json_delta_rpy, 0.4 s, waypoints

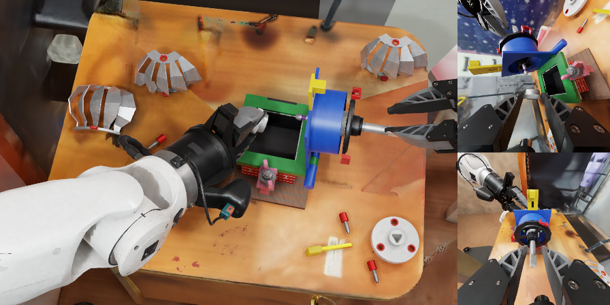R 438 -207 193, 19 82 -54, 97 -23 0, 27. L 455 -20 168, 63 -61 -48, -37 31 -88, 32. Camera 95 19 924, 39 -1 -92, -2 -100 0

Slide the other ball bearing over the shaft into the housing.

{"right": {"position": {"x": 0.0, "y": 0.0, "z": 0.1}, "rotation": {"roll": 0.1, "pitch": 0.0, "yaw": 0.0}, "grip": 0.34}, "left": {"position": {"x": 4.9, "y": -7.0, "z": -3.0}, "rotation": {"roll": -5.1, "pitch": 2.5, "yaw": 1.2}, "grip": 0.27}}
